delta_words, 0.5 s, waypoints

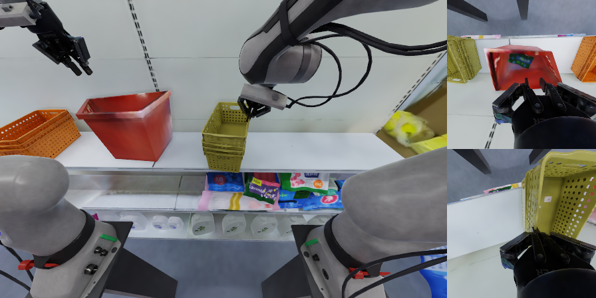R 98 340 536, -18 97 19, -95 -21 21, 4. L -467 156 543, 5 98 19, -100 5 3, 36. Camera 557, -1 69 72, 100 1 0

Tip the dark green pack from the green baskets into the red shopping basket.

R left 9 down 24 away 4 ccw 1 tipleft 2 close 3 L tipaway 0 open 1
